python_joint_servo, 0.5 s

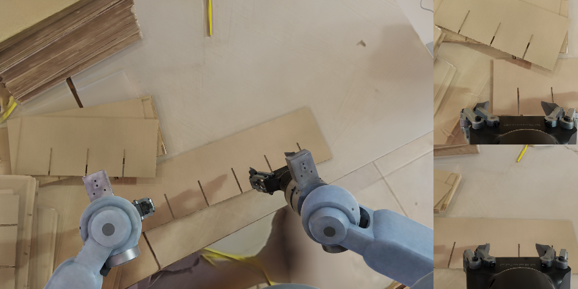R joints -75 53 8 129 71 -41 60, 380 -209 100, 60 -2 -80, -6 -100 -2, 79. L joints 25 -53 26 -111 -124 38 -87, 420 108 98, 26 -4 -96, -11 -99 1, 88. Camera 122 49 1292, 27 -14 -95, -47 -88 0
right.servo_j([-1.311, 0.920, 0.142, 2.246, 1.233, -0.712, 1.054])
right.gripper.move(0.079)
left.servo_j([0.432, -0.920, 0.461, -1.946, -2.172, 0.665, -1.518])
left.gripper.move(0.088)

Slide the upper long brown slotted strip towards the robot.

right.servo_j([-1.146, 0.954, -0.033, 2.103, 1.283, -0.625, 1.144])
right.gripper.move(0.077)
left.servo_j([0.287, -1.014, 0.646, -1.739, -2.249, 0.618, -1.458])
